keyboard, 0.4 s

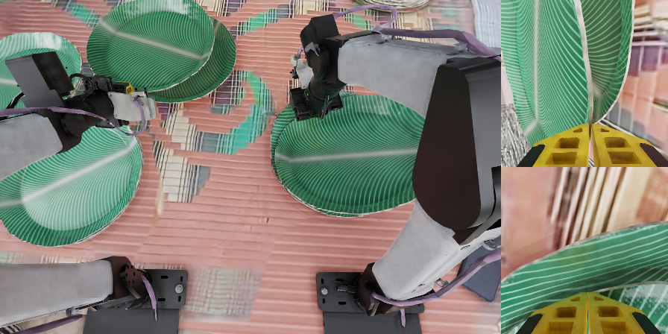R 127 529 336, -5 98 21, 97 0 24, 0. L -282 463 350, 19 62 76, -2 78 -63, 2. Camera 557, -2 94 35, 100 2 0

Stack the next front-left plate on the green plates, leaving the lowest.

R> d5 r9 s6 L> x2
